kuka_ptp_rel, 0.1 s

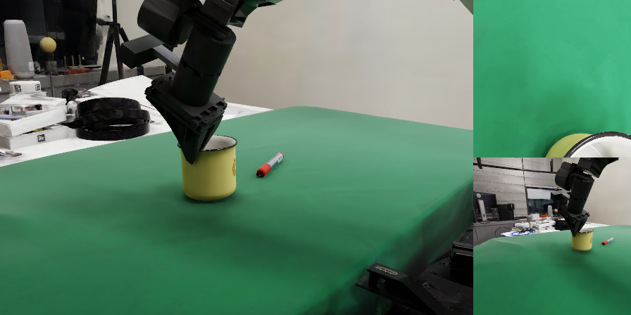R joints 26 133 111 -38 18 7, 497 189 81, 56 -7 -82, 18 -96 20, 7. Camera 30 624 260, 63 -72 -27, -75 -66 0

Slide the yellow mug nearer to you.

PTP_REL {A1 0.44, A2 1.04, A3 2.26, A4 -2.98, A5 2.42, A6 4.35}
GRIP(0.0)
